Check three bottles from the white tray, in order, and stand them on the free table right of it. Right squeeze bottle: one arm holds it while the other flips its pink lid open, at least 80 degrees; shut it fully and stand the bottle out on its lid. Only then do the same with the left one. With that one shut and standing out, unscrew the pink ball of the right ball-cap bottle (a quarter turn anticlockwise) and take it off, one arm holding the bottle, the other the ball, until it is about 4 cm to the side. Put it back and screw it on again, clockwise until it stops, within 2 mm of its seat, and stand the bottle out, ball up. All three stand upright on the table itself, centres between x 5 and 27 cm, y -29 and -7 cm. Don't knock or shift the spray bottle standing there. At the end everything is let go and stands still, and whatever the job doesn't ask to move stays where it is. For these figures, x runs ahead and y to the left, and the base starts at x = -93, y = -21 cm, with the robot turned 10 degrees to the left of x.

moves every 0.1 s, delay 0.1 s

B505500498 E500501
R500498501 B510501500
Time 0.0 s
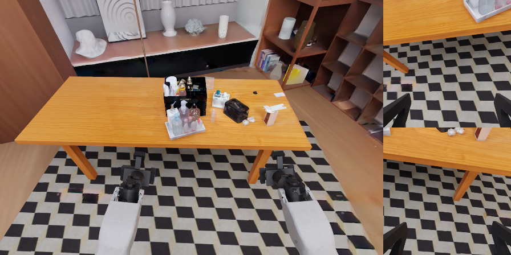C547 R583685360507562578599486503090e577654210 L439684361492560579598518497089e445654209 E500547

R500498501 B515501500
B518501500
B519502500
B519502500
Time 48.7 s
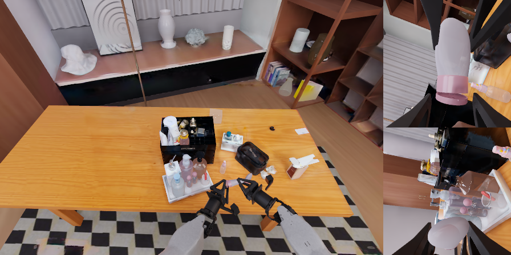C547 R551698353433513573525597506038e601649214 L536701352554497584532593483044e453652225 E500547

R503507507503498488490 L452505485487504493500
R506507512504498484490 L458500481481506490500
R510507517505498480490 L464493479480507488500
R510508518505498477490 L467490480481507488500
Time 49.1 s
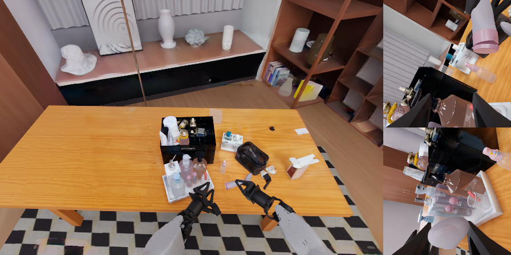C547 R551702355434523572542590510038e603648217 L519702348559507580541583463044e439651218 E500547

R508509518506497477490 L467490480481506488500
R508509518506497477490 L467490480481506489500
R508510519506497477490 L467491480481507489500
R509509519506497477490 L467491480481507488500
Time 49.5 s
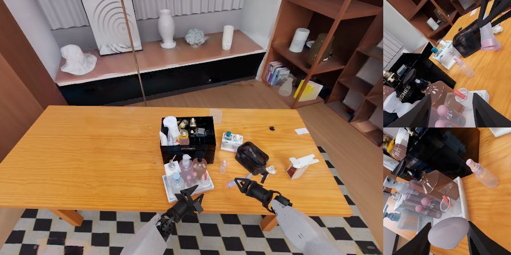C547 R553708360441539571569570518038e607646223 L507698341568518571549561438044e426648211 E500547

R508508519506497477490 L467491482481506488500
R509508519506497477490 L468491483482506489500
R508510518506497478490 L474493485485506492500
R508511518505497479490 L478495488488504494500
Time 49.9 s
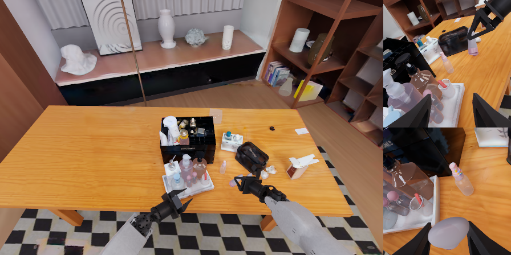C547 R555714366453551572587542527038e609644230 L494694335577522559551534421044e415643208 E500547

R508515517505498479490 L486496491492503495500
R507517518505498480490 L491498492494502496500
R506526516505498483490 L496499495497501498500
R502533514504498486490 L499500496
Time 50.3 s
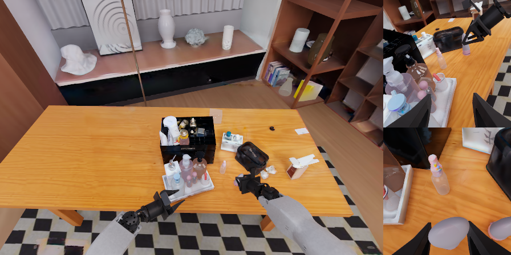C547 R559722371467559574594513532038e607643237 L488692333580524555550522416044e410640208 E500547

R499531509502499492490 L501500497
R497525505 L502501498
R498516503 L502500498
R499510504
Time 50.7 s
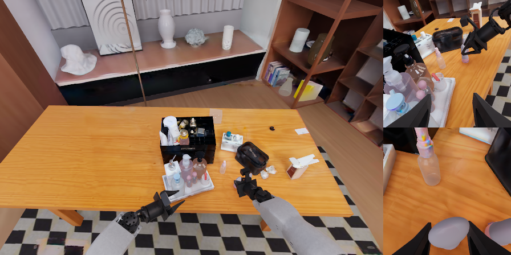C547 R559734373472560575594502534038e600644243 L488692333580524554550522416044e409640207 E500547

R500506503
R499505502
R499504499
R499503498
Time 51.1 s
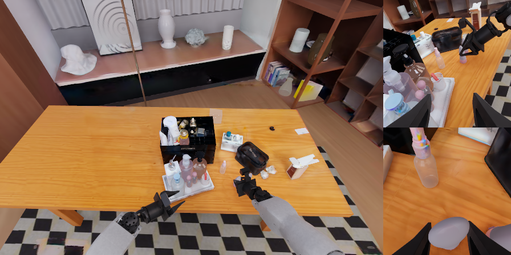C547 R559735375471559576594502534038e598644245 L488692332581524554550522416044e409640207 E500547

R500502498
R500502499
R500502499
R500502499
R500502499
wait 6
R500501499500500500514
R500501499500500500514
R500501499500500500514
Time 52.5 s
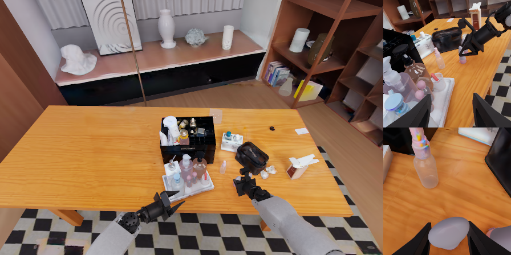C547 R559736374472559575594502534043e598644245 L488692332581524554550521416044e409640207 E500547

R499497502
R499496502
R499496502
R500498501
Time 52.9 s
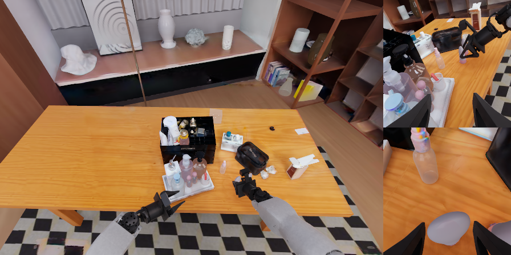C547 R559737374472560575594502534051e598644245 L488692332581524554550521416044e409640207 E500547

hold
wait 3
R503495493
R505489486
R510481473
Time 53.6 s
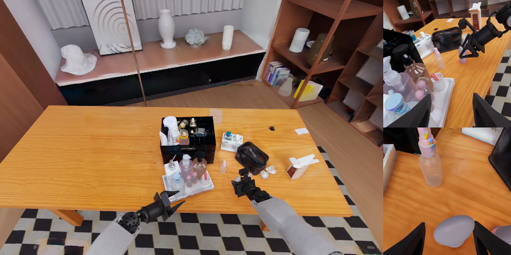C547 R557734373470558575594503535051e600644243 L488692332581524554550521416044e409640207 E500547

R516476464
R494474465500495499500
R468474472501490500500
R444474487502487501500
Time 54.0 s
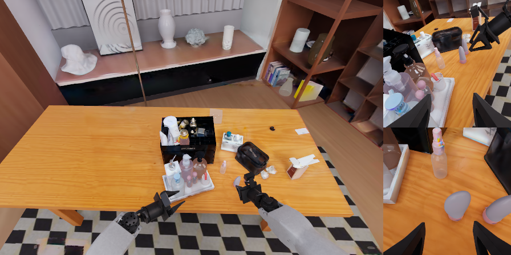C547 R559726361469559574593501537051e611643232 L489692332581524554550521416044e409640207 E500547

R433472498503486502500
R434474503503486501500
R436472506504487501500
R441481512504490501500
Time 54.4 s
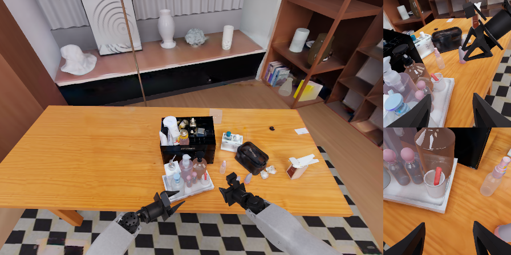C547 R534717357454557569584501555051e608644233 L488692332581524554550521416044e409640207 E500547

R444490518503491502500
R458501521501495501500
R472505524
R485506519
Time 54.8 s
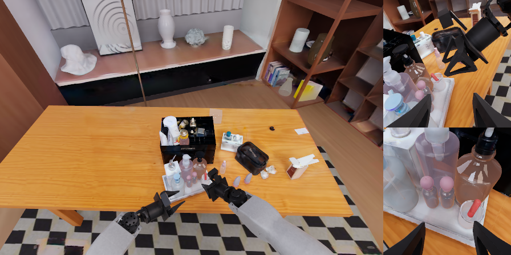C547 R514716362446554564577501564051e599645241 L488692332581524554550521416044e409640207 E500547

R491505514
R495503509
R496502506
R497499505
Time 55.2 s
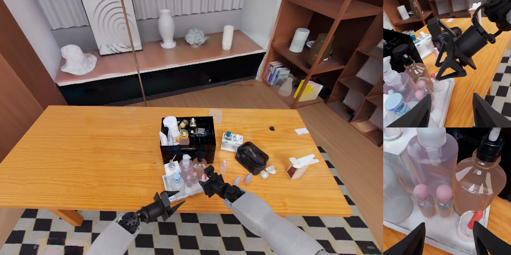C547 R512718366447555565578501563051e593645246 L488692332581524554550521416044e409640207 E500547

R497498503
R498498502
R499498502
R499498502
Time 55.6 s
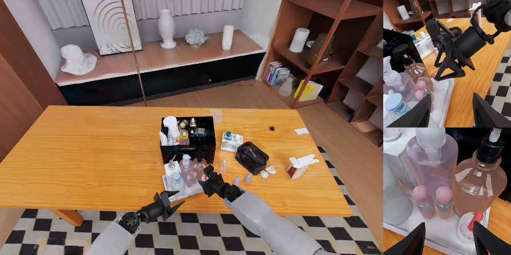C547 R512718367447554565578501563051e593645246 L488692332581524554550521416044e409640207 E500547

R499498502
R499499502
hold
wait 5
R495503505500500500481
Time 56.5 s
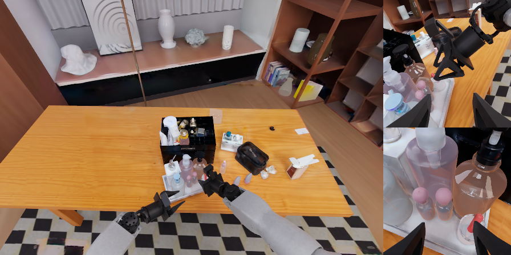C547 R511718367447554565578500563051e592645247 L488692332581524554550521416044e409640207 E500547

R489507509500500500481
R482508515501500501491
R477508517
R480509517
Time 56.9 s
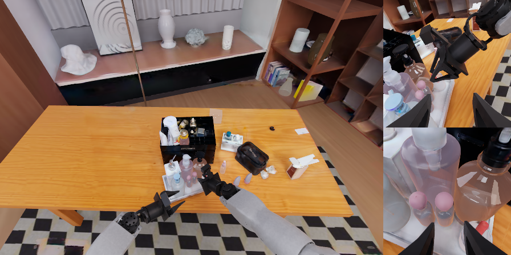C547 R508722371447554565578500563032e587644251 L488692332581524554550521416044e409640207 E500547

R483509516
R489507513
R493505510
R495503506
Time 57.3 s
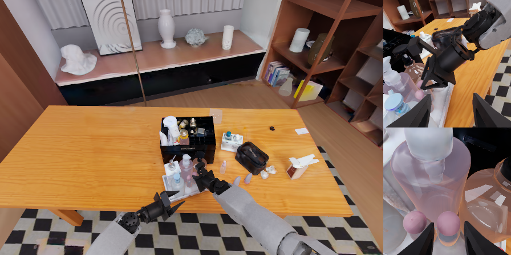C547 R502725376446553565578501563032e577643257 L488692332581524554550521416044e409640207 E500547

R498503504
R499501502
hold
hold
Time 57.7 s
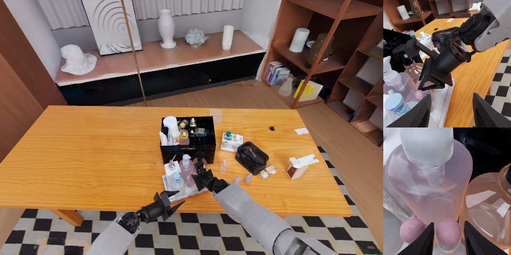C547 R501726377447553565578501563032e575642258 L488692332581524554550521416044e409640207 E500547

hold
R500500500500500500468
R500501500500500500468
R500501500500500500478
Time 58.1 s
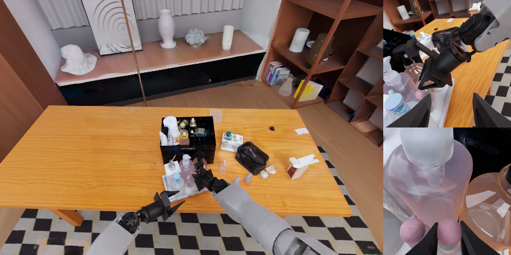C547 R501726377446553566578501563023e575642258 L488692332581524554550521416044e409640207 E500547

R500500500500500499478
R500500500499500499478
hold
hold
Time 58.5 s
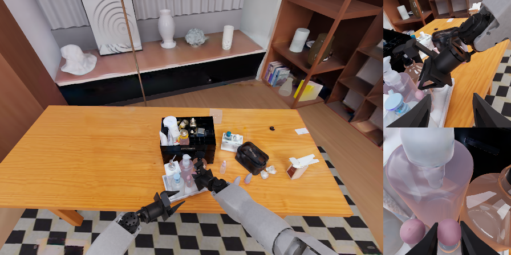C547 R501726377447554565577500563023e575642258 L488692332581524554550521416044e409640207 E500547

R503492498
R504483495
R510468490
R518463483
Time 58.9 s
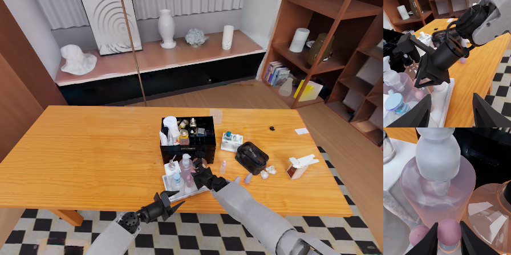C547 R500720377446554565577500564023e579643257 L488692332581524554550521416044e409640207 E500547

R527461477498501505490
R534461476496503509490
R538471477493505514490
R537481478491506518490
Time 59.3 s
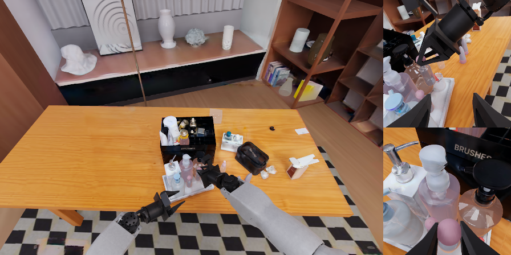C547 R508702370443550565578510561023e594644247 L488692332581524554550521416044e410640207 E500547

R535488479489507520490 L509499504
R533490479489506521490 L519498507
R531489480489506521490 L539495513501501500500
R532489482489507520490 L553491520503502500500
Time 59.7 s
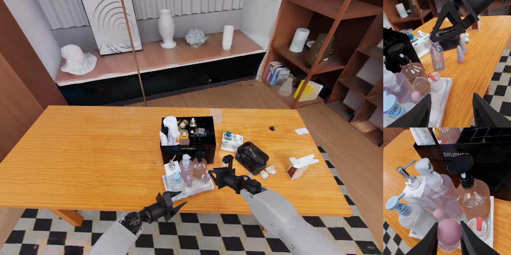C547 R522695364435542564576541550023e604645235 L493693332581525553549520415044e412642209 E500547

R532489482490506520490 L561489528504501500500
R530489481490506520490 L563490532503500500500
R525492483491505516490 L552496530
R519494486493504513490 L540499527
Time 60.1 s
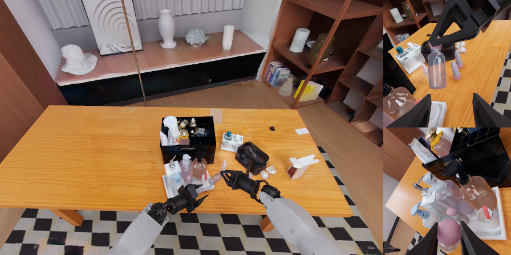C547 R534689359431531565564567536023e608646225 L516692340582524551546523414044e425647217 E500547

R513496490496502509490 L525501520
R510497493497502506490 L514503516
R505498496498501503490 L507501511
R503498498 L505500509
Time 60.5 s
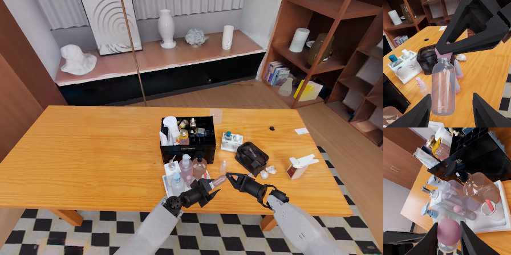C547 R538687356429527566557577530023e609646220 L526693346583524551547523414044e434649224 E500547

R501499499 L502499506
L501499504
L500499503
L500498503
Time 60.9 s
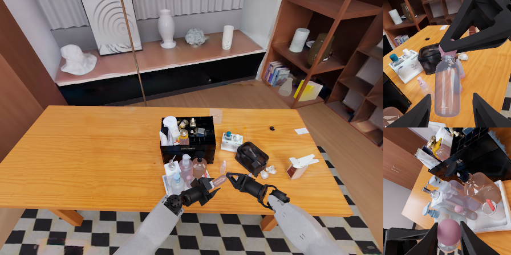C547 R538687355429527566556577530023e609646219 L526693347582524551547523415044e435650225 E500547

L500499503
L500499503
L500498502
L500499502
hold
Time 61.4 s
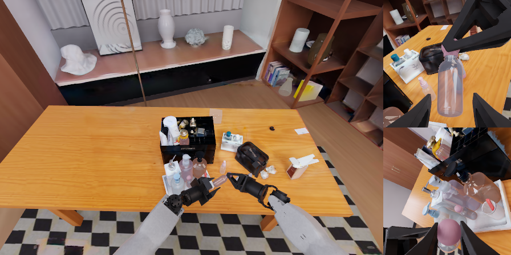C547 R539687355429527566556577530023e609646219 L526693348582524552547523415044e435650225 E500547

hold
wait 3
L506501503
L512502507
L516500509
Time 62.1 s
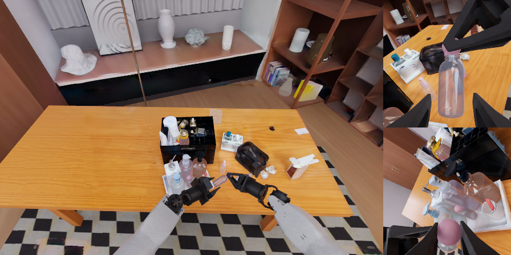C547 R539687355429527566556577530023e609646219 L527693349582524552547524415044e436650226 E500547

L516498510
L511499508
L507500505
L504500503
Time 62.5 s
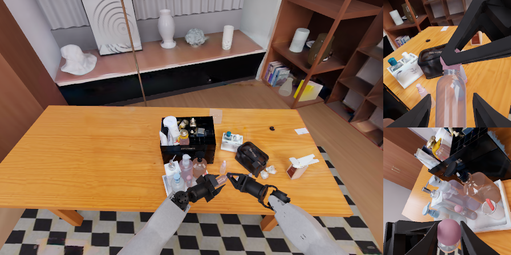C547 R539687355429527566556577530023e609646219 L532693352582524552547524415044e441650230 E500547

L503500502
hold
hold
hold
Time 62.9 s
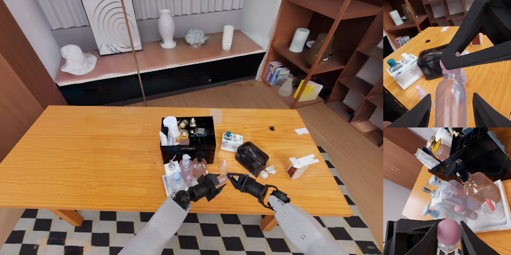C547 R539687355429527566556577530023e609646219 L533693352582524552547524415044e442650230 E500547

hold
L500500500500500500460
L499501500500500500460
L499501500500500500470
L500501500500500500471
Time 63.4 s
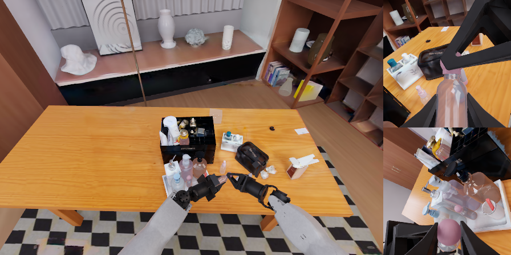C547 R539687355429527565556577529023e609646219 L533693352582523552547524415029e442650231 E500547

L500500500500500500471
L500500500500500500471
R500500501502498501490 L499500500497503500490
R500500500504497502490 L500500499494505499490
R500499501507494505490 L499499500489509499490
R499499502509493505490 L499498500487512499490
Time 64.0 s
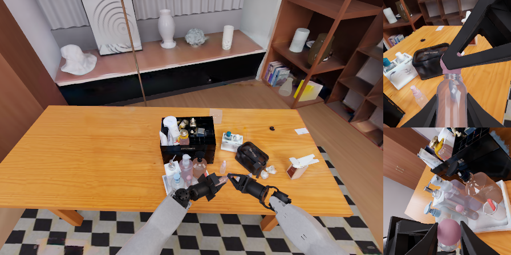C547 R539687355427523564553578533023e609645220 L534694352585526547543518412029e441649233 E500547

R497497503511492507490 L499497501484514499490
R499497504512492507490 L498495502482514498490
R499497503512490508490 L499497501480515498490
R499498505513490508490 L498497501479515499490
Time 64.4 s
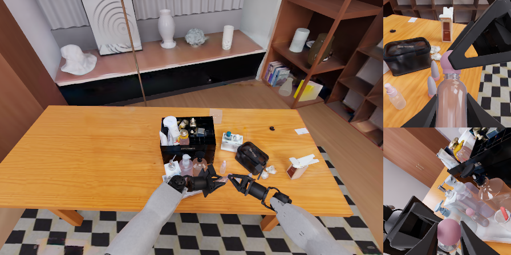C547 R539687353418505557540576551023e609645225 L534694350592532522525494403029e441647243 E500547

R500497507513491508490 L497497503479514499490
R500496507512492507490 L498495504480513498490
R502496508511493506490 L499496504482511498490
R501497507510493506490 L500497503483510498490
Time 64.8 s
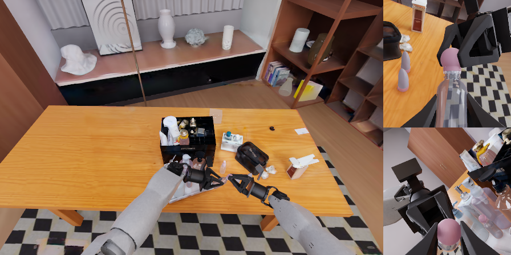C547 R539687353411487544523570568023e606644234 L532694350594533493505465406029e444642257 E500547

R499498506507494504490 L502495501486507498490
R495499504506495503490 L503495501489506498490
R503494504503497502490 L502494500495503498490
R512490508 L502497500
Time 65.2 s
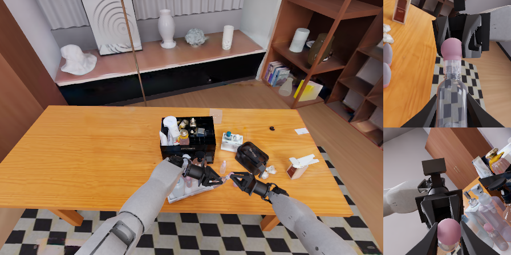C547 R541686354409477536514564576023e602644242 L532693350594529479496449414029e449638265 E500547

R517492512 L502497499
R521495517
R516505524
R508511525
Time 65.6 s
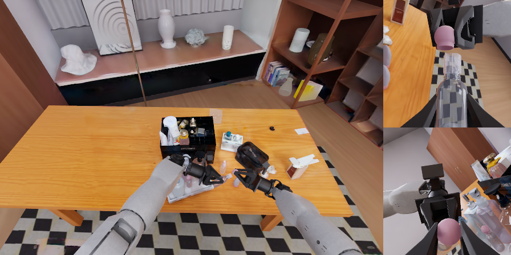C547 R547685358409477535513564576023e602642246 L533692350593528478496449414029e450637266 E500547

R501510521
R492505514
R493502507
R497501504
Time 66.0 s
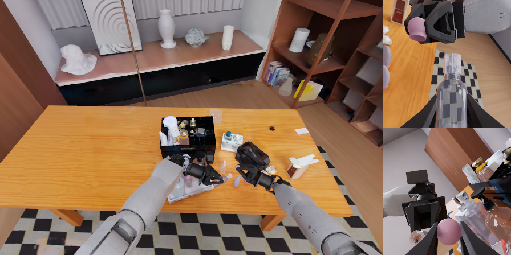C547 R549688365410476536513564576023e597640256 L533692350594528478496449414029e450637266 E500547

R498500501
hold
hold
hold
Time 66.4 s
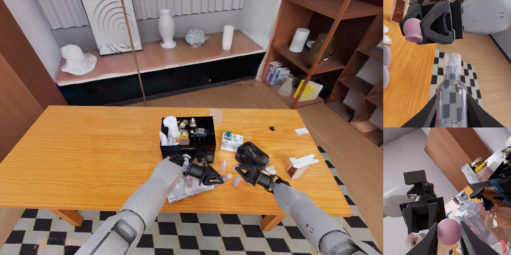C547 R548688366410477536513564576023e596640257 L533692350594528478496449414029e450637266 E500547

hold
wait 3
R499494490
R498487481
R499487474
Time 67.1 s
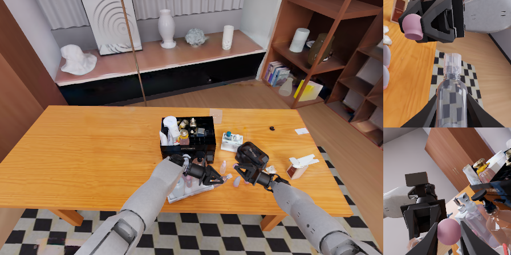C547 R546685365409476535513563577023e598640254 L533692350594528479496449414029e450637266 E500547

R503494471
R501499479
R498500487
R498501496
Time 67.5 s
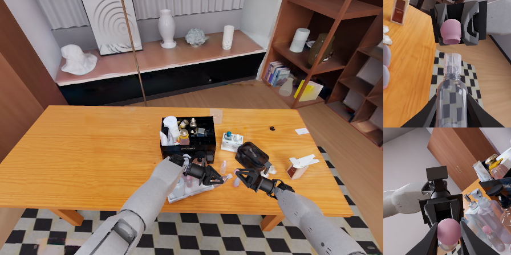C547 R546683356409477535513563576023e605642243 L533692350594528478496449414029e450637266 E500547

R498498499
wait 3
R498502499
R496504498
R493505498
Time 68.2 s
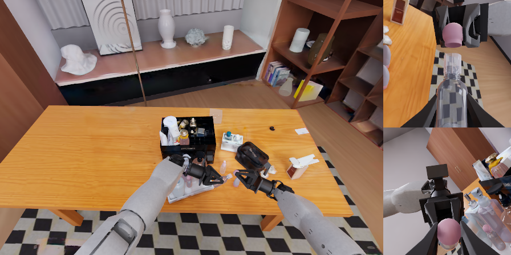C547 R545683355409477535513564576023e605642242 L533692350594528478496449414029e450637266 E500547

R491505498
R491505497
R492505497
R494505497
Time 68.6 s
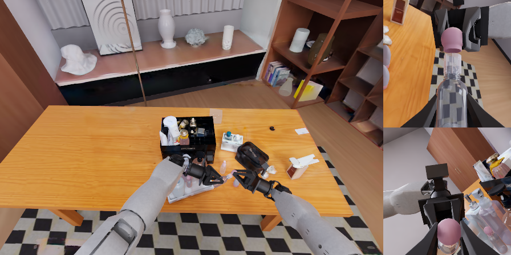C547 R543683356410476535513563576023e604643242 L533692350594528478496449414029e450637266 E500547

R495504497
R496503497
R497502497
R497502497
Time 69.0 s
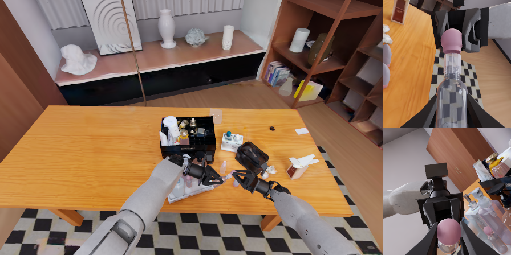C547 R543684355410476536513563576023e603643242 L532693350594528479496449414029e450637266 E500547

R498503497
R498501499
R500500500
hold
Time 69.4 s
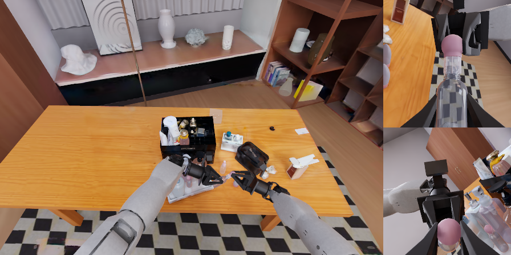C547 R542685355409477535513564576023e603643242 L532693350594528479496449414029e450637266 E500547

hold
R497502500
R494504499
R490504500
R488505502
R492503503499502499490 L500500501503499501490
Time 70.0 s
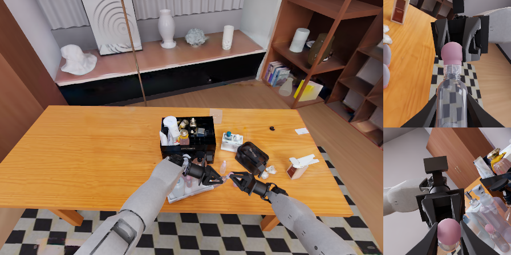C547 R539686354409477535513564576023e602644242 L532693350594528479496449414029e449638266 E500547

R496501502497503497490 L500501501507497501490
R498500501494505496490 L501499500511495500490
R500501499492506495490 L502501498513493501490
R500503496491507494490 L503503495516491501490
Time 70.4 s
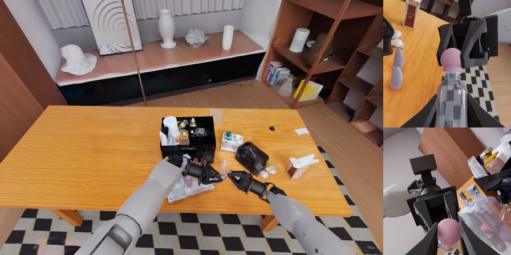C547 R538686356411482542521567572023e603644239 L532692353594532488503459409029e447639262 E500547

R500503495490507493490 L501503495518490501490
R500502496489508493490 L501502496519489501490
R501501497488508493490 L501502497520488501490
R501501496488508493490 L502501497520487501490
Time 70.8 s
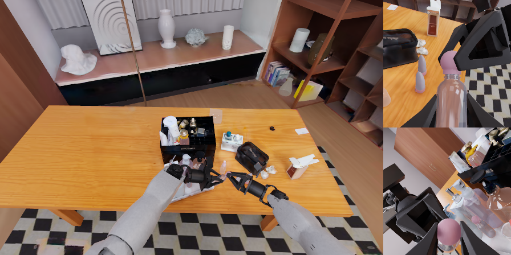C547 R538687356416498554535574558023e607645230 L532693353593535512518484403029e442644250 E500547

R501500496488508492490 L502501496519486501490
R501500496489508493490 L502501496518486501490
R501500496489508493490 L501502497517486501490
R500499497491507494490 L501502497515488501490
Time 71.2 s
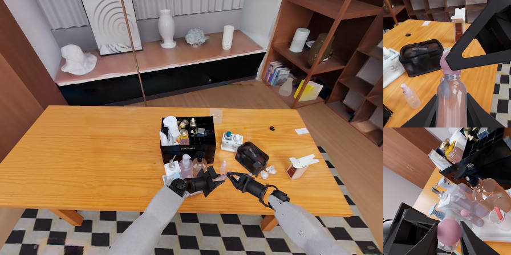C547 R538687356424517563550577540023e609645223 L533693353587530539537511408029e441648237 E500547

R500498497492506495490 L502500498513489500490
R500498499494505497490 L501500499510491500490
R500498500495504498490 L500500500508493500490
R501498500497502499490 L499500501505496501490
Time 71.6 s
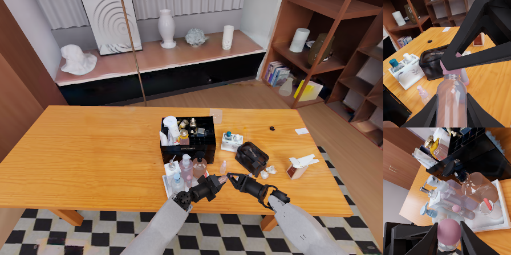C547 R539688355431529566559576528023e609646219 L534694352581522555549526417029e443650229 E500547

R503496502 L499500501502498501490
R504495502
R505495503 L499500502
R503496502 L499501502
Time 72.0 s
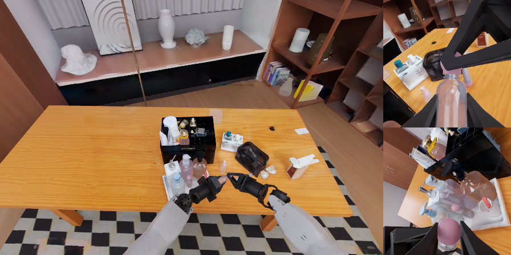C547 R539687355432531566559576526023e609646218 L534693352580521557551528419029e443651228 E500547

R503497502 L499501501
R502497502 L498500502
R502498502 L498500501
R502498502
